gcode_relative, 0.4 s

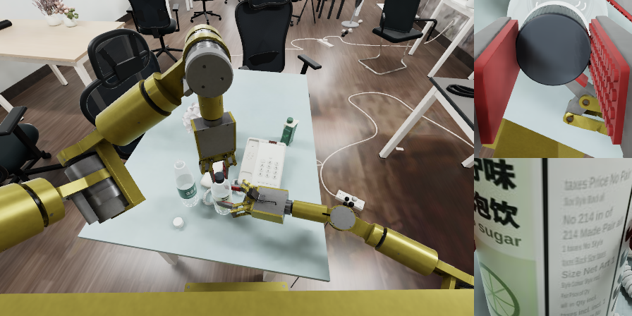R 405 39 97, 33 91 -23, 94 -34 0, 56. L 408 49 202, 0 0 -100, 32 -95 0, 30. Base. Head 0 50. Camera 63 2 685, 65 -1 -76, -1 -100 0

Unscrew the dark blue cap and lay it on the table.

T1 G91 G1 X0.0 Y0.0 Z0.0 A0.0 B0.0 C0.0 S14.4
T2 G91 G1 X-1.2 Y-0.2 Z9.7 A0.0 B0.4 C16.9 S0.0
